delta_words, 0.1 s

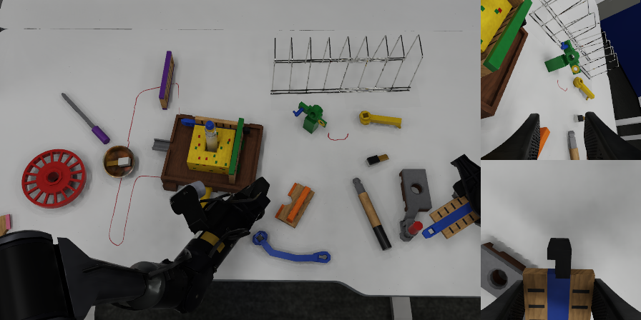R 396 758 258, 8 98 20, 52 13 -85, 49. L 20 735 281, 50 36 79, 56 -83 3, 33. Camera 853, -1 91 42, 100 1 0

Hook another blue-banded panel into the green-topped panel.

R up 22 away 13 tipaway 4 tipright 1 close 42 L right 4 up 6 away 1 tipaway 1 cw 1 tipright 1 open 1
